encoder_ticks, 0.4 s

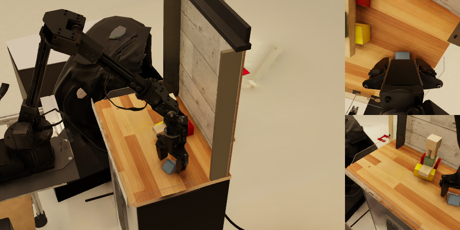R joints -20 22 21 1 45 -43, 300 -126 21, 1 0 -100, 36 -93 1, 51. Camera 40 -763 758, 29 70 -65, 93 -38 0
1815,2301,2291,2054,2565,1556,51

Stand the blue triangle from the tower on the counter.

1815,2259,2293,2052,2614,1562,52
